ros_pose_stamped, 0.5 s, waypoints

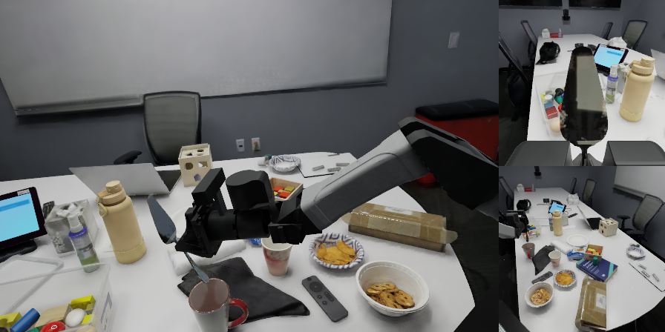R 519 465 234, 73 66 -16, 67 -74 1, 5. Camera 17 596 620, 77 -48 -41, -56 -82 -10
pose: {position: {x: 0.5192, y: 0.4655, z: 0.2342}, orientation: {x: -0.711, y: -0.275, z: -0.605, w: 0.230}}
gripper: {position: 0.0049}

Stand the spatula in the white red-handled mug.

pose: {position: {x: 0.5129, y: 0.4587, z: 0.1773}, orientation: {x: -0.713, y: -0.274, z: -0.603, w: 0.231}}
gripper: {position: 0.0000}
